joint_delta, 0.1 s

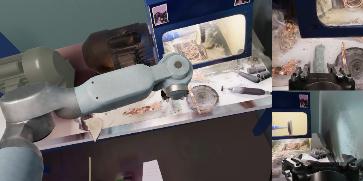R joints -96 77 32 129 9 -15 -2, 422 -204 182, 95 15 -27, 16 -99 2, 104. L joints -2 -56 53 -89 -135 12 -75, 519 133 20, 26 9 -96, 28 -96 -1, 45. Camera 122 37 740, 48 30 -82, 22 -95 -22

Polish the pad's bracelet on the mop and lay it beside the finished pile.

L492503495462509465474488
